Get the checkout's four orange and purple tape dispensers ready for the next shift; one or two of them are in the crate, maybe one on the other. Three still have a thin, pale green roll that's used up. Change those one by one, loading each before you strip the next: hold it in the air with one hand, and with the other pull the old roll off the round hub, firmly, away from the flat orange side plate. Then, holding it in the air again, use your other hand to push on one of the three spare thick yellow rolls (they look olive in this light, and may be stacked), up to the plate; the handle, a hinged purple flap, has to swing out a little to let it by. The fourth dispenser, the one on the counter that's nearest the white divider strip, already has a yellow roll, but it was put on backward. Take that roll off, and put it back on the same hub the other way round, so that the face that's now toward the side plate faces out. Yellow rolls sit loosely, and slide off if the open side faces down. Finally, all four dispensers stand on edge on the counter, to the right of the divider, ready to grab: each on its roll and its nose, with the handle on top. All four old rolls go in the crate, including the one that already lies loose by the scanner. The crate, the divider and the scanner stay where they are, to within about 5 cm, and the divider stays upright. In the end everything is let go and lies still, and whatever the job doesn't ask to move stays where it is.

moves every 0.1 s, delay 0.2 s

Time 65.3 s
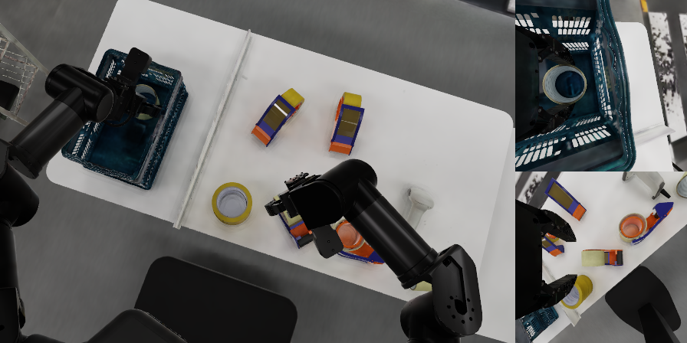C579 R526791289492598517412501452080e576700227 L427818361510594531587506452091e392713280

R502534490
R499531497
R497523502
R498518501
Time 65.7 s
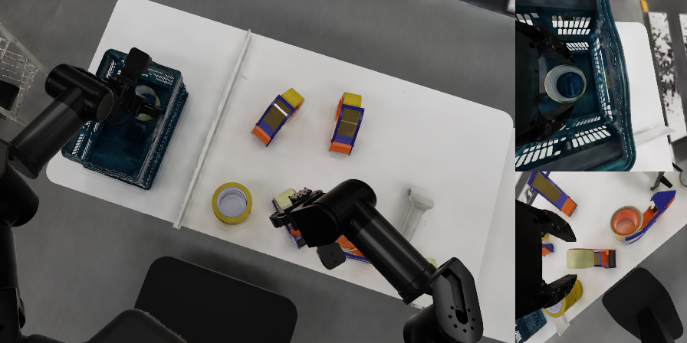C579 R527803286491598518412501452080e577705223 L427818361510594531587506452095e392713280

R499510500500500500460
R499504500500500500460
R499502500500500500460
R499502500500500500460
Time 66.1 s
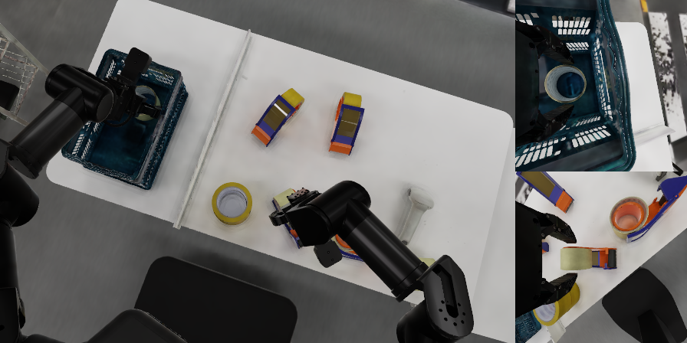C579 R527807286491598518412501452055e576707224 L427818361510594531587506452095e392713280

R499502499499500500460
R499502499499500500460
R499501499500499500460
R500501498
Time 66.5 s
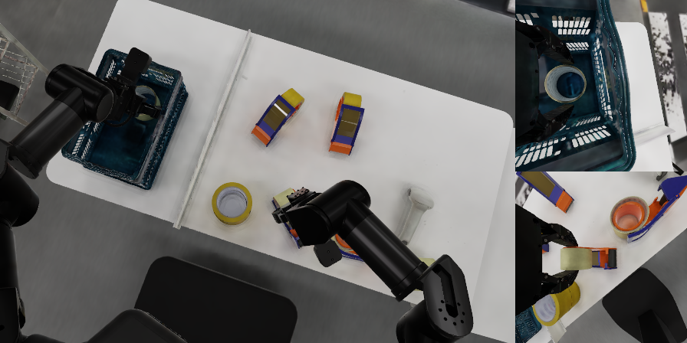C579 R527807286491598518412501452054e575707224 L427818361510594531587506452095e392713280

R500501498
R500501498
R500501498
hold
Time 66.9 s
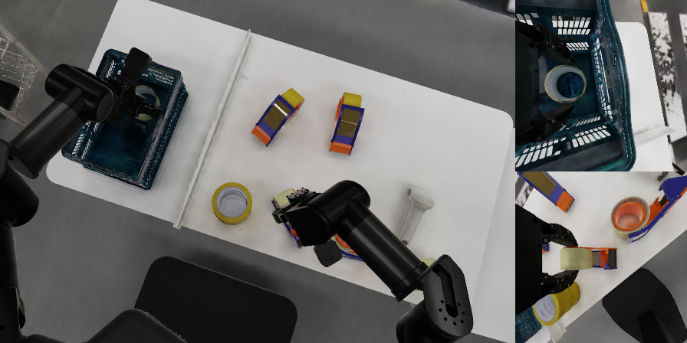C579 R527807286491598519413501451054e576706224 L427818361510594531587506452095e391712280

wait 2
R500488499 L500483500
R500474499 L500466500
R499458512501502502490 L501451504
R498451521502504505490 L503447503
R497453529503507509490 L503445503
R497458535502509513490 L502445503
